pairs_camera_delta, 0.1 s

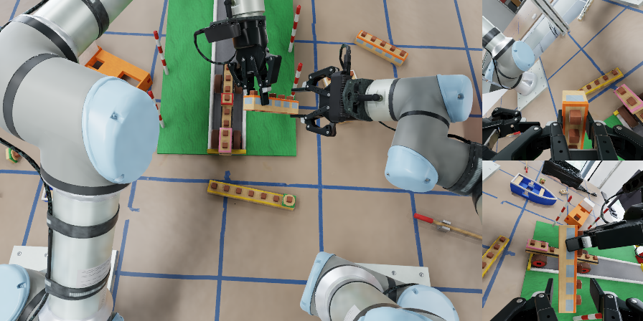R 120 -125 789, -72 -8 69, 4 -100 -8, 53. L 38 -133 799, 15 95 26, -72 -8 69, 32. Camera 900, 1 -39 -92

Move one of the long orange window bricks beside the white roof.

R: position x=+1 y=-1 z=-1 rotation rx=+0.1 ry=+0.0 rz=+0.0 grip=+1 | L: position x=+0 y=+0 z=+0 grip=-32
